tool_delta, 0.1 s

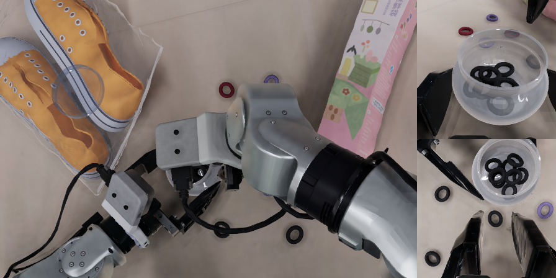R -190 655 133, -46 89 -4, -8 1 100, 27. L -247 689 134, 66 31 68, 72 -1 -69, 75. Camera 713, -30 93 23, 95 31 0

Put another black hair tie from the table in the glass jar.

R486500511501495497501 L500500500500500500485
